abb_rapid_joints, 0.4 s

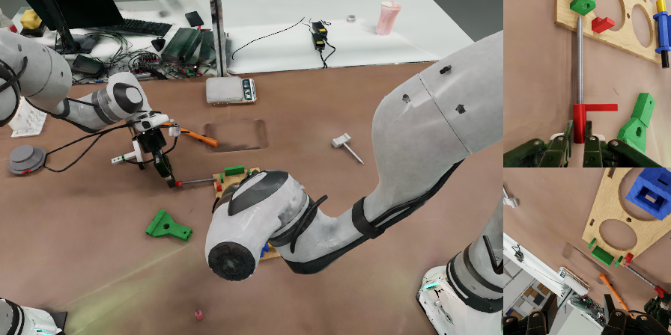R joints 61 11 21 -124 -66 112 -91, 256 -15 211, 80 -10 -60, -30 79 -54, 56. L joints -18 41 -8 -103 -29 110 73, 416 196 26, -63 -31 -71, -73 -6 68, 15. Camera -202 3 857, 62 -6 -79, -10 -99 0
T_ROB_R: MoveAbsJ [61.2,11.3,21.1,-124.5,-66.3,112.2,-91.1], vmax, fine, tool0;
T_ROB_R: g_MoveTo 55.6;
T_ROB_L: MoveAbsJ [-17.8,40.5,-7.6,-102.9,-28.8,110.3,73.2], vmax, fine, tool0;
T_ROB_L: g_MoveTo 15.4;

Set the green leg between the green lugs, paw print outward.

T_ROB_R: MoveAbsJ [60.0,14.9,20.9,-118.8,-60.4,114.6,-83.8], vmax, fine, tool0;
T_ROB_R: g_MoveTo 55.2;
T_ROB_L: MoveAbsJ [-17.8,40.0,-7.7,-103.5,-28.8,110.5,73.2], vmax, fine, tool0;
T_ROB_L: g_MoveTo 0.0;
